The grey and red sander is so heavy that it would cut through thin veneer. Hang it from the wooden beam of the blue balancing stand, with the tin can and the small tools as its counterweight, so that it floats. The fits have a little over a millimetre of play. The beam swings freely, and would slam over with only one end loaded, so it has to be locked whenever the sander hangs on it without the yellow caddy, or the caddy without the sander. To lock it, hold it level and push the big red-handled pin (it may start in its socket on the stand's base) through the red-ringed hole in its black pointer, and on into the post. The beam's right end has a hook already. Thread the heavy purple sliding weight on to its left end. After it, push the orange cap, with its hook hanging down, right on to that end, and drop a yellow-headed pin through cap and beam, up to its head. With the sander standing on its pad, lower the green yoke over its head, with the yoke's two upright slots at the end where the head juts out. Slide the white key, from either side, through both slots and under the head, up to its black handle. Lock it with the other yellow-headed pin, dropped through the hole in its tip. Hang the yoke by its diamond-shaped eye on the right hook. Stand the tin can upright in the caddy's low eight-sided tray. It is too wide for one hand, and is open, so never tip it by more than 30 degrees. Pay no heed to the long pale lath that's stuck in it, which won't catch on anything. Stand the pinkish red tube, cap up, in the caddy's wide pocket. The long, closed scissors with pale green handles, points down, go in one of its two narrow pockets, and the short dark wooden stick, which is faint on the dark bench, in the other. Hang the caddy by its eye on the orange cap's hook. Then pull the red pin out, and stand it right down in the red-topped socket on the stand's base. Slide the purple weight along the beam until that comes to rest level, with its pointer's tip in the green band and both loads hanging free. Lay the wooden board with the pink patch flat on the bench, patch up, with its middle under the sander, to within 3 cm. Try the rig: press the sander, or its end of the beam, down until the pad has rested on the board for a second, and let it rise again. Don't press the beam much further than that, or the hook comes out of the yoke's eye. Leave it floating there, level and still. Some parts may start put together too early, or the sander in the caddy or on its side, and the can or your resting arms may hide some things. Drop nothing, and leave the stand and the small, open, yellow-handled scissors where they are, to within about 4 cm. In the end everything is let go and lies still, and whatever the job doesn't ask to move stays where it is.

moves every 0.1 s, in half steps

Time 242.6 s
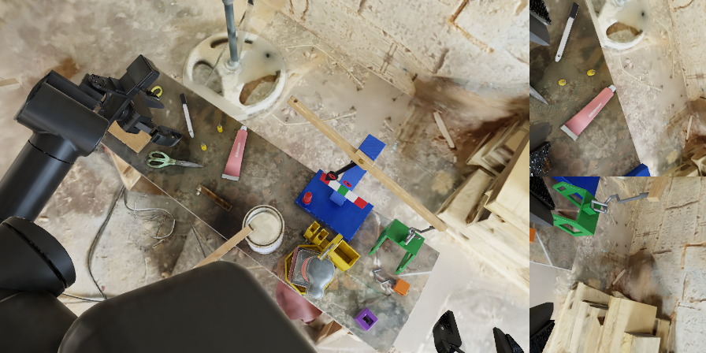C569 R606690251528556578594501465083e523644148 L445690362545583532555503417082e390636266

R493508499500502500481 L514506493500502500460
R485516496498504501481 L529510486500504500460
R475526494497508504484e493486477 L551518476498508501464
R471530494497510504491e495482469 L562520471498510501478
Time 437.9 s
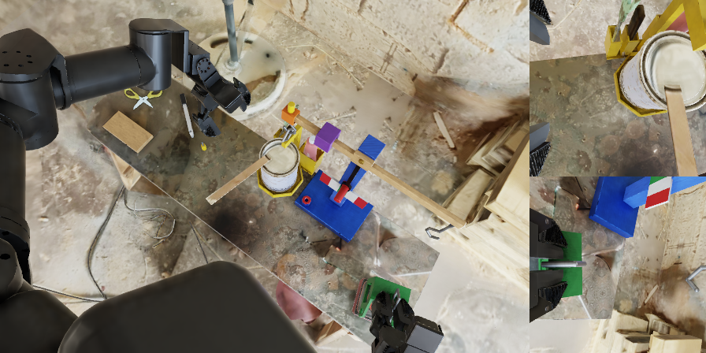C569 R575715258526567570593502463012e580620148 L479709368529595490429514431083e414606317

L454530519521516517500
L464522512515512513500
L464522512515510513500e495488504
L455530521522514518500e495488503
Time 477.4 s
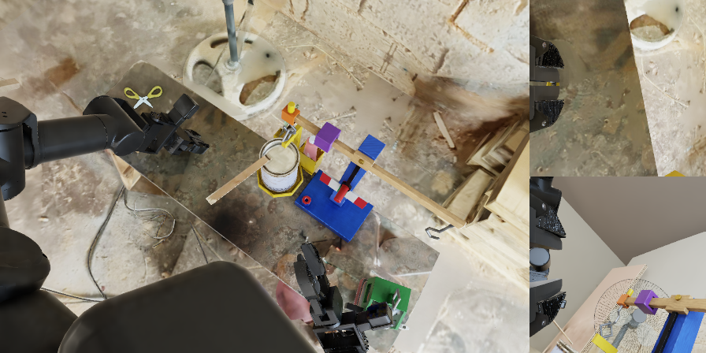C569 R520686282461448575528571564035e544652180 L453739370538587533565500424004e398618302

L497464499
L501446497499500498497
L507440492499502494496
L522448472498502481497
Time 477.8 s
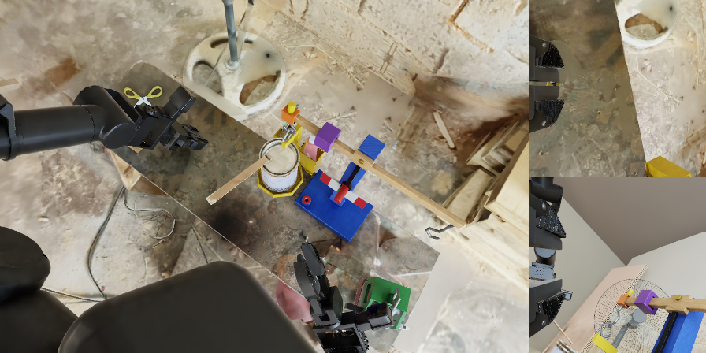C569 R520686282461448575528571564035e544652180 L454729369542585532564497424004e393612302

L532460454495502471496
L519484460493502481497
L518482463493502481497
L532468456495500471497
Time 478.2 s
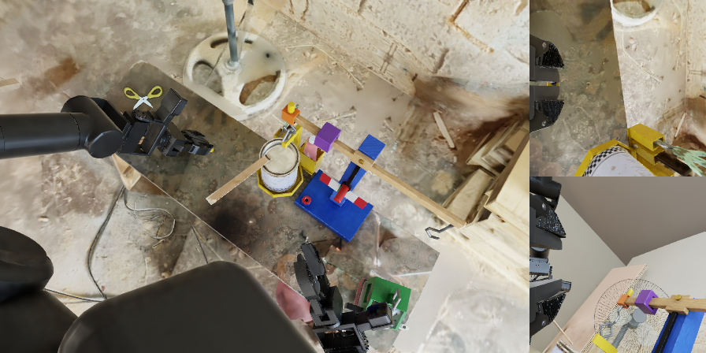C569 R520686282461448575528571564035e544652180 L460723361557577528561483423004e388608300

L522478461496500478497
L522482457494502478497
L533470452494502472497e493488499
L524478458494502478497e497488504
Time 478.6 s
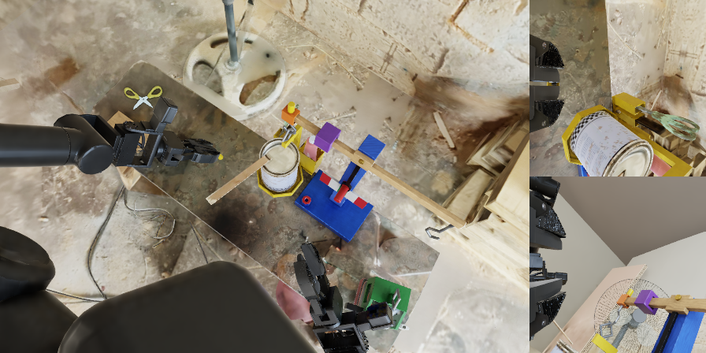C569 R520686282461448575528571564035e544652180 L466717352570566525556469423004e385607298

L523480459494502478497
L534468455495502471497
L524478458496502478497
L524482453493502477497
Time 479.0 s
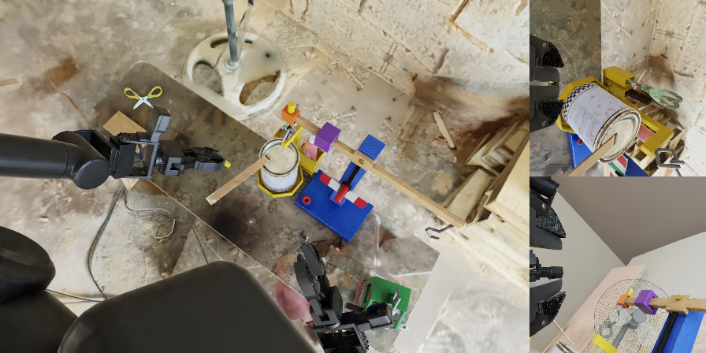C569 R520686282461448575528571564035e544652180 L472712345581553522549458423004e385608297

L534472449493502470497
L526482457494502478497e507510501
L526482457494502478497e511512504
L535468453495502469497
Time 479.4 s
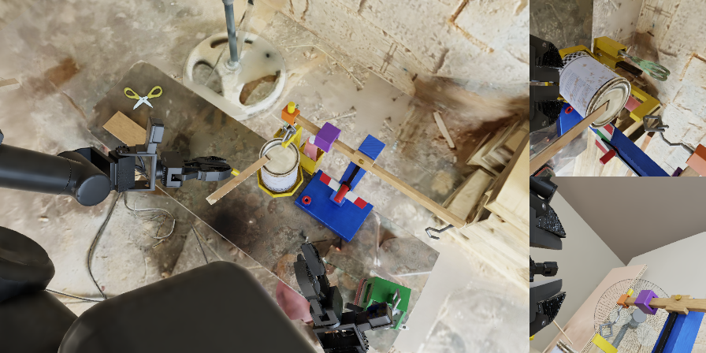C569 R520686282461448575528571564035e544652180 L478706336591538519538447424004e386611296

L530478460495500476497
L524482458494500478497
L532472454494502472497
L528480460494502478497e518522500
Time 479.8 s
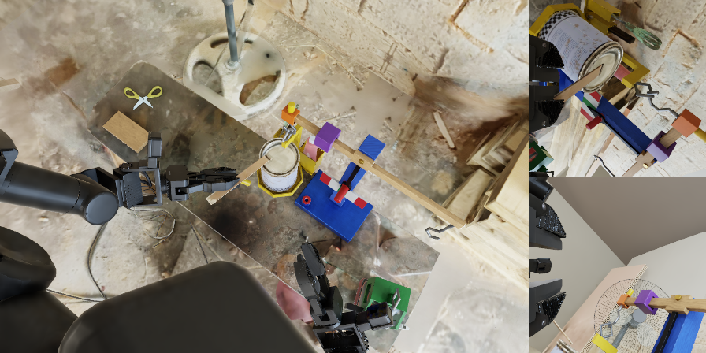C569 R520686282461448575528571564035e544652180 L484701327596521517527438426004e388616294

L526480461496500478497e521524501
L533468453495502471497
L531478459493502477497
L526480461493502477497
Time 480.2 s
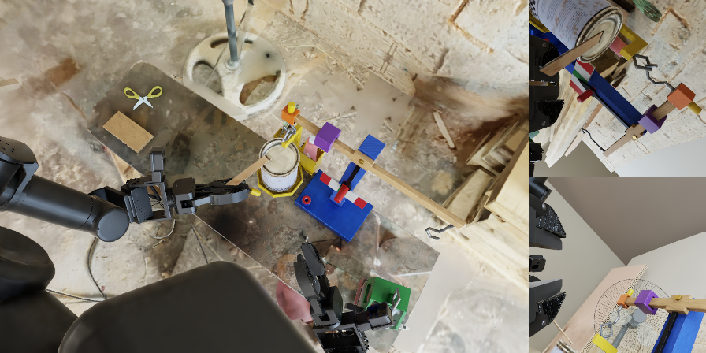C569 R520686282461448575528571564035e544652180 L490696319599506516516432428004e391621293

L529470458495502471496
L529478462496500478496
L527480463495500476496e531530495
L531470457495502469496e539536493
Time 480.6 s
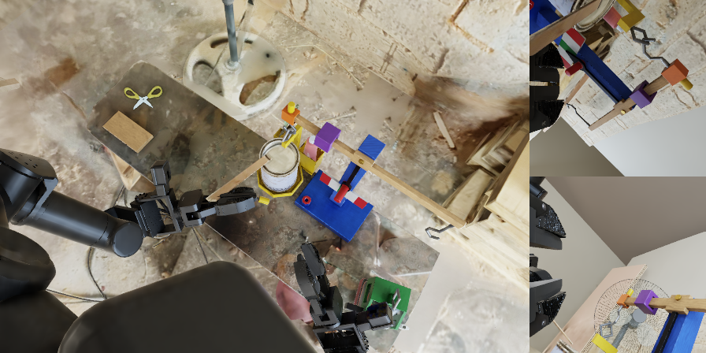C569 R520686282461448575528571564035e544652180 L495690310598485515500428430004e396629290

L531478459494504478496
L530478464494500478496
L529474462494500474496
L530478460495502476496
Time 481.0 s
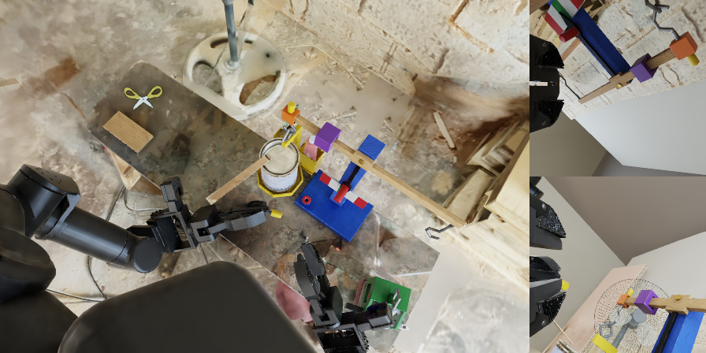C569 R520686282461448575528571564035e544652180 L502684302594469513485427433004e402635286

L520482473496500482496e532522494
L517484479497500484496e530518497
L519486475498502486496
L515488484498500490496
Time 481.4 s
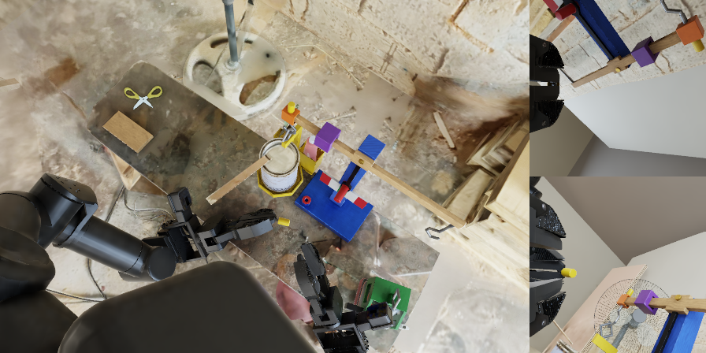C569 R520686282461448575528571564035e544652180 L505681297590459514477428435004e407639284

L510492489498500492496
L506494493499500494496
L506496495497500495496
L504496494e517504508
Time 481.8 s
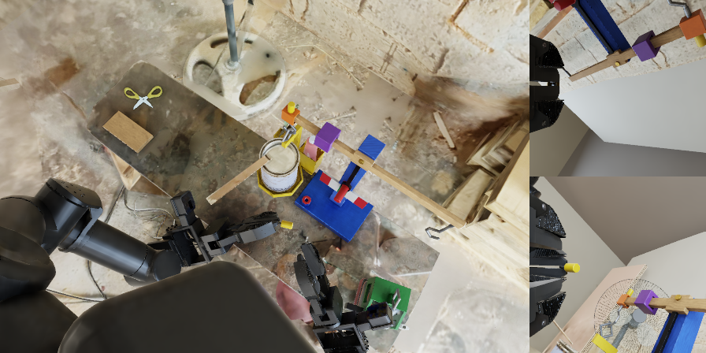C569 R520686282461448575528571564035e544652180 L506680295588455514474428435004e409641283

L506496493498500496496e518504509
L509492491499500494497
L508492494499500494496
L505496496
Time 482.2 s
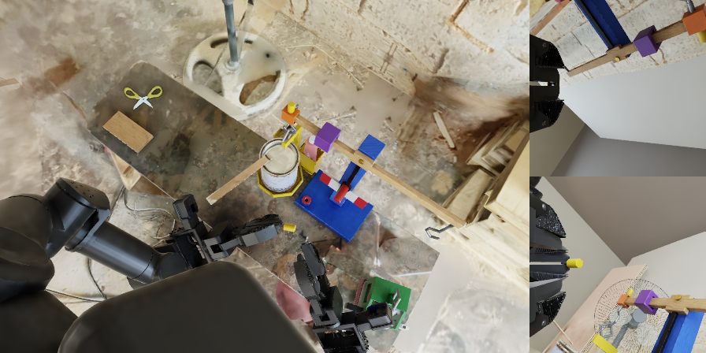C569 R520686282461448575528571564035e544652180 L508679293587452514471429436004e412642284

hold
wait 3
R491488513
R483478526
R477470535
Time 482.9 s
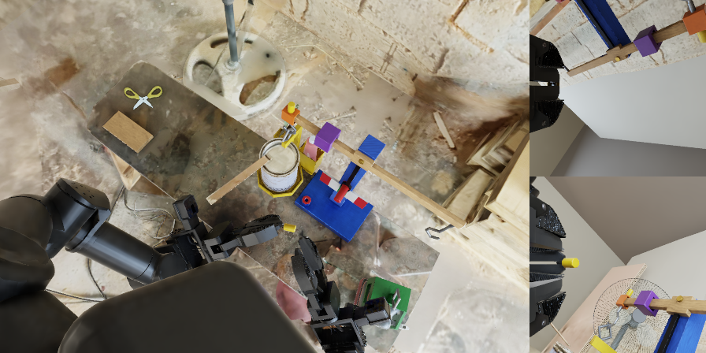C569 R518683285461448576529571564035e544652180 L508679293587452514471429436004e412642283

R476468538
R477470535
R479474530
R488486517
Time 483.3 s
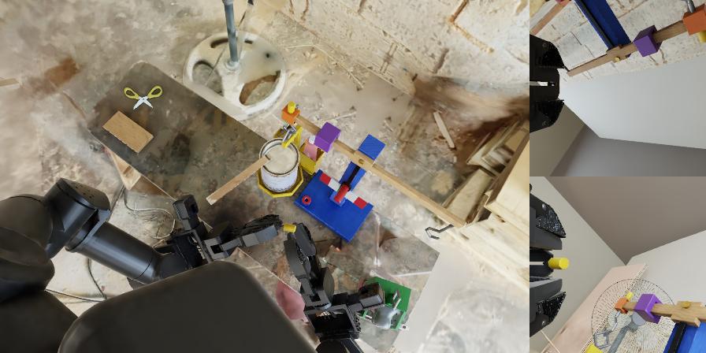C569 R514678292461448576529571564035e544653182 L508679293587452514471429436004e412642283

R495494504
hold
hold
R497500499500500500465
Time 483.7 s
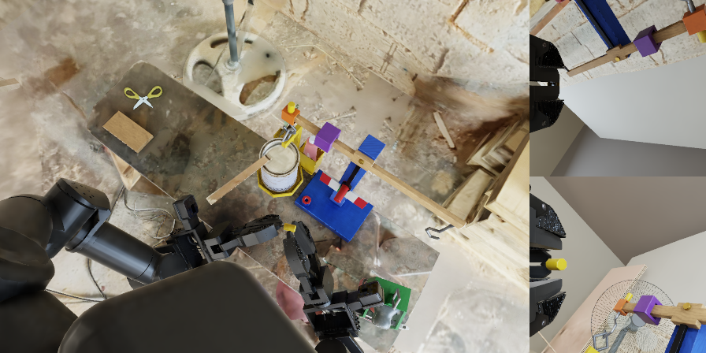C569 R514678292461447576529571564035e544653182 L508679293587452514471429436004e412642283

R497500499500500500465
R498500501500498500474
R497500499500498500487
R497500499500500500487
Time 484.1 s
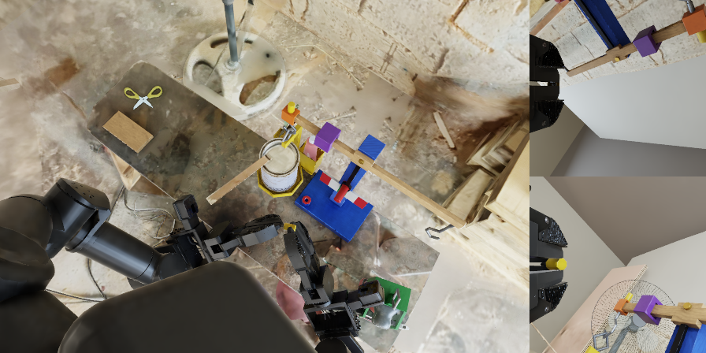C569 R514678292461448575528571564014e544653182 L508679293587452514471429436004e412642283

R497500499500500500487
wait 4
L500500500499500498540
L500500500499500498540
L500500500500500500540
L499502503500500500540
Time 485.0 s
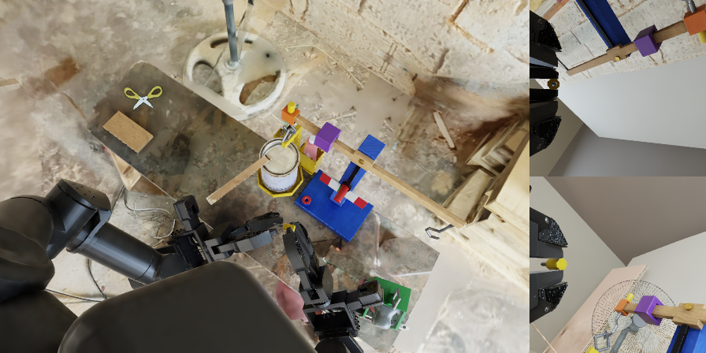C569 R514678292460448575528571564014e544653182 L508679293586452514471429436040e412642283

L499500503500500500540
L499500503502500499532
L499500503503500501519
L499500503501498502508
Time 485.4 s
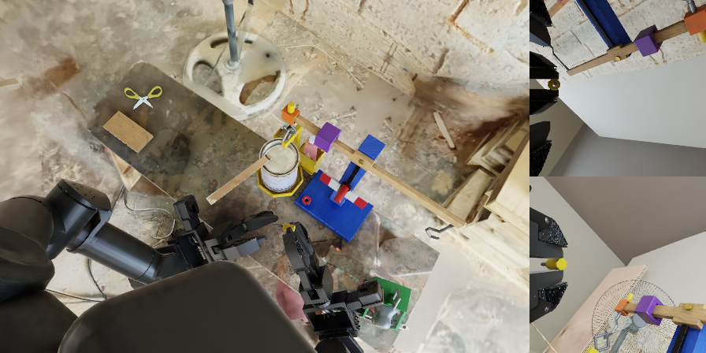C569 R514678292460448575528571564014e544653182 L508679293586452514471429436081e412642283

hold
hold
hold
hold
L481510498
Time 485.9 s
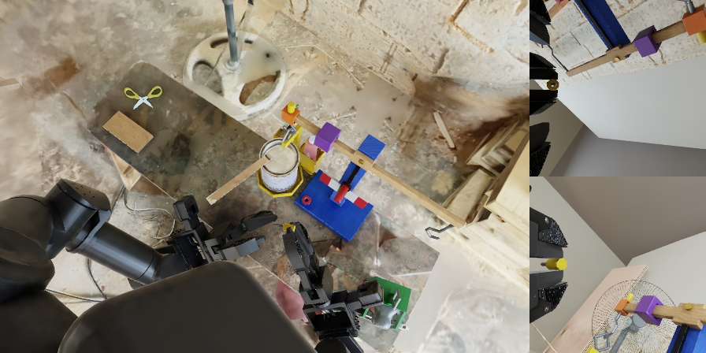C569 R514678292460448575528571564014e544653182 L508679293586452515471429436083e412642283

L466520494
R512500492500500496490 L448532498
R522502485498500492490 L436534501497498504500
R524504485498500490490 L444530504497496504500
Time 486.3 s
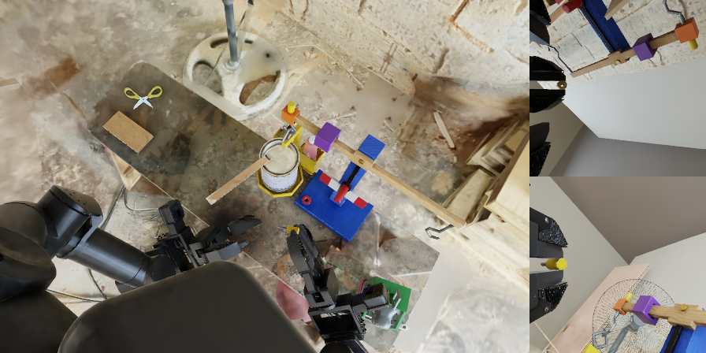C569 R516678290459450576531571564014e547652179 L497684292587453515472428437083e408641281

R535502475497500484490 L446518521492492511500
R549502464496500478490 L444508537484488518500
R552504465497500479490 L446504536486488518500
R546502467497500479490 L451502532487488515500e464460532
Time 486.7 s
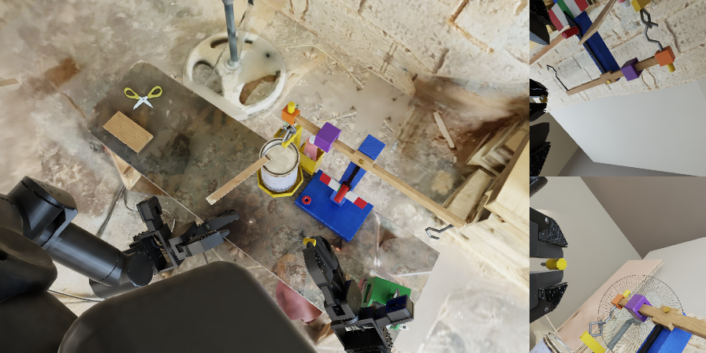C569 R525679284452458577541567562014e556648172 L487686298590464526485420442083e399635283

R553504462495500476490 L451502536483488517500e468454535
R557504460493500477490 L452500538486490518500
R555502461495498476490 L450500539486488518500
R556502459494498474490 L449502542483486517500
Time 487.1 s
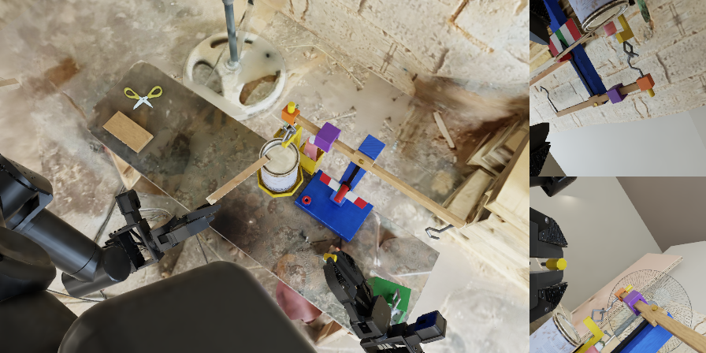C569 R536680276445470578552561560014e566641164 L477687306590479537501413450083e392626288

R557504462495500476490 L450502539485488516500
R555502461495500476490 L449502537486488518500e476448529
R557504460494500474490 L447502538484488518500e479442530
R557504462495500476490e526462466 L452500538483488517500
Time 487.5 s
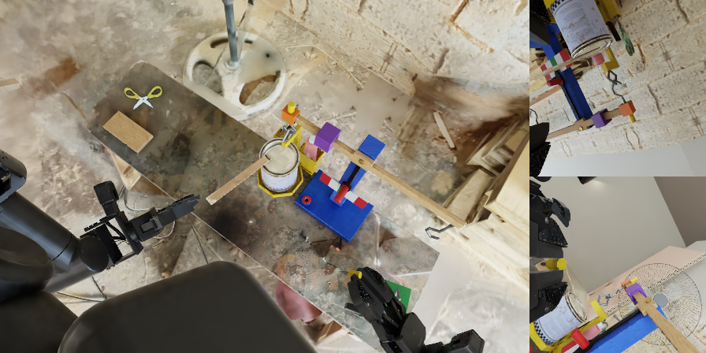C569 R548681268441484579562553557014e574633157 L466688314588496547516409462083e386615293

R555504461495500476490e521464468 L451500541485488516500
R558504459493500475490 L449500542484488518500
R559504461493500477490 L451500541486488518500
R555502461495500476490 L452496538487488515500
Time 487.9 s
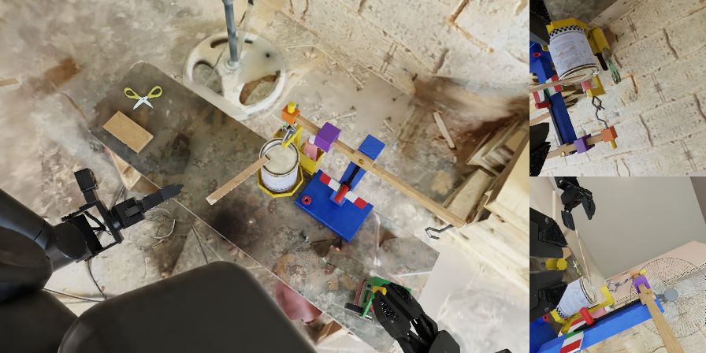C569 R558682261439496579570545556014e578626152 L457689320584511553529408472083e381605294

R556506459494500474490 L451500541485486516500
R557506460495500476490 L449500542486486518500
R556510463494498474490 L449498542486486518500
R558516459494498472490 L446498545484486518500
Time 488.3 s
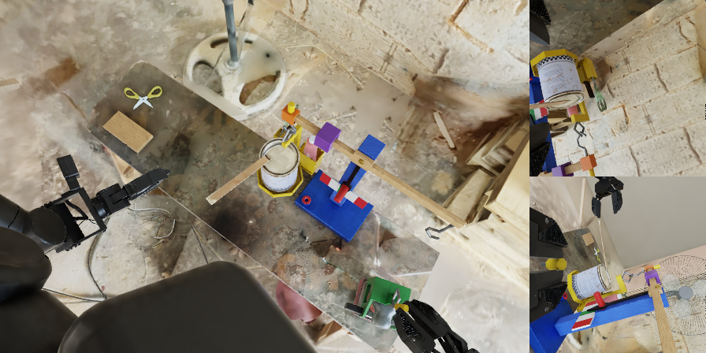C569 R570684252439512579577532555013e583617149 L444690329575530559545411489083e376592294

R555512466493500477490 L453496542487488515500
R544528471493498477490 L451494543487488515500
R540544472494496472490e497504499 L448498544484486518500
R538542478493496477490e494510501 L452494544488488517500
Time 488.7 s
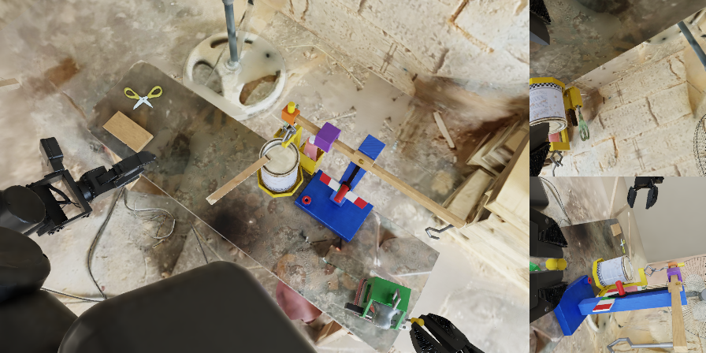C569 R578690246441526576580520556013e584614148 L433691336564546561557418503083e373580291

R531548486495496480490 L460494541489490514500
R521564488494494478490 L453496542487488515500
R518568492496494478490 L452496544487488515500e488462475
R518560496495494480490 L459494539489490514500e488470475
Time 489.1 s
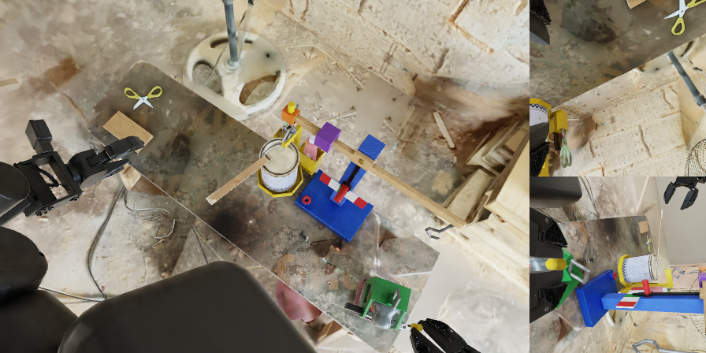C569 R581701244441536573580510559013e583619150 L425692342554558560564425515083e372573289

R514550498495496485490 L466494536493490512500
R511540499497496488490 L472494531495492509500
R508534498498498490490 L481494525496494506500
R508526498498498492490 L482496522496496506500
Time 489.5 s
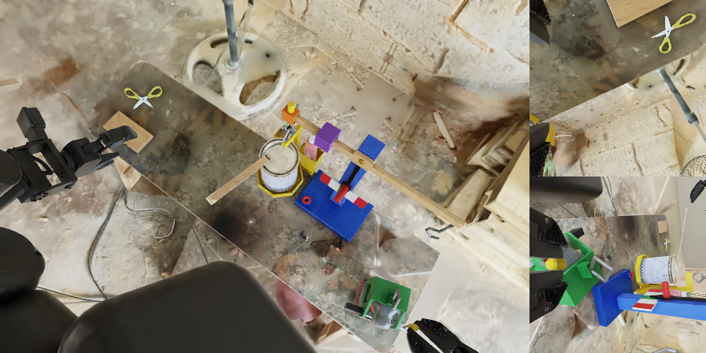C569 R583710243443544570579504562013e581624154 L418692347546566559569431523083e371569286

R506518499499498494490 L488496517497496504500
R504516500 L490496516499496503500
R504514500498498496490 L491498513499498503500
R504512498 L491496513499498503500
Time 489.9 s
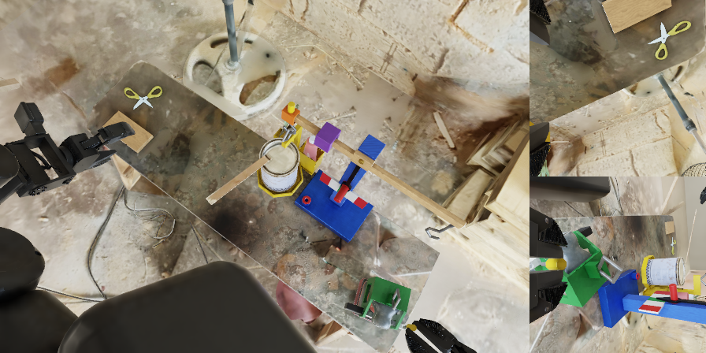C569 R583713243443546569578502563014e580626156 L416692349543568559570433526083e371568286

R506510499498500496490 L491496513
R504512498 L493496512499498503500
R502510499500498496490 L492498511
R502510499 L494496511498498501500
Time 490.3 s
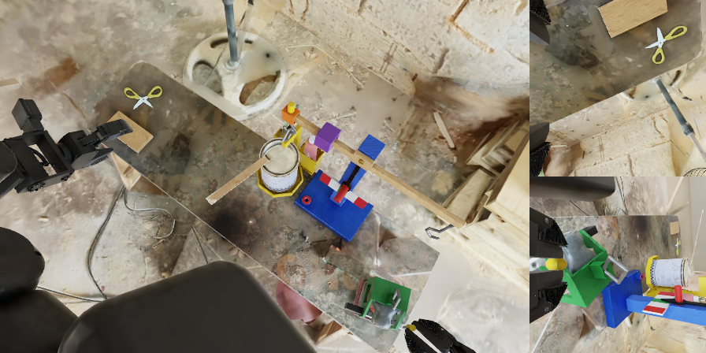C569 R584715243444547568577501563014e580627157 L414692350541570558571435528083e371567286

R504504500 L497496508
L500496509
L501498506
L501498506
L500498504
L500498504
L502498504
L503498505
L503498505
L500498504
L500498504
L502498504
L503498505
L503498505
L502498504
L502498504
L502498504
L502498504
L502498504
L502498504
L502498504
hold
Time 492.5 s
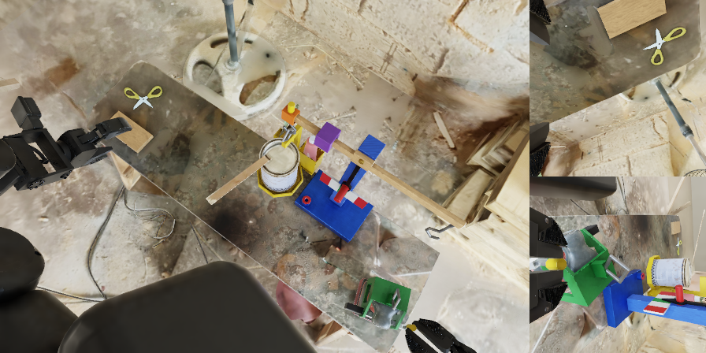C569 R584716243444548568577500564013e580627158 L414691351541570558571435529083e371567285

hold
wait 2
R500508500497502499490
R499514498
R496510500
